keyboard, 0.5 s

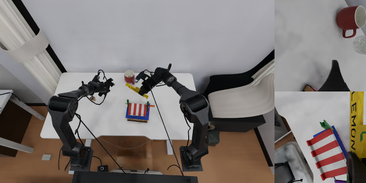R 17 813 492, -49 87 -1, 46 27 84, 6. L -192 875 577, 33 76 56, 61 -63 49, 48. Camera 1090, -1 85 52, 100 1 0

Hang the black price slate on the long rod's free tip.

R> d3 f9 s13 i5 q10 l6 x6 L> a40 f41 w1 q7 j10
